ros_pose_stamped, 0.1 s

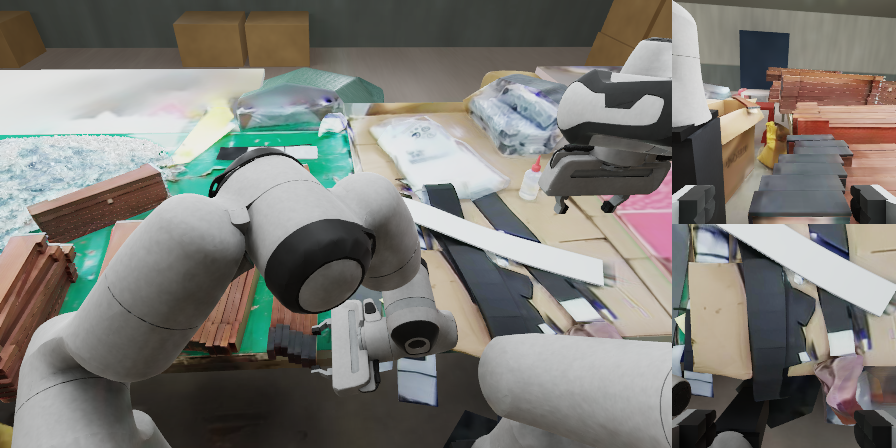R 320 -470 366, -3 1 -100, 1 -100 -2, 78. L 238 28 62, 4 97 -26, 100 -3 5, 78. Camera -218 24 800, 76 -5 -65, -6 -100 1
right_pose: {position: {x: 0.3197, y: -0.4704, z: 0.3662}, orientation: {x: -1.000, y: -0.007, z: 0.014, w: 0.008}}
right_gripper: {position: 0.0777}
left_pose: {position: {x: 0.2378, y: 0.0284, z: 0.0618}, orientation: {x: -0.558, y: -0.564, z: -0.450, w: 0.410}}
left_gripper: {position: 0.0779}

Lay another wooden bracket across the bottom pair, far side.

left_pose: {position: {x: 0.2464, y: 0.0288, z: 0.0605}, orientation: {x: -0.559, y: -0.563, z: -0.462, w: 0.396}}
left_gripper: {position: 0.0776}
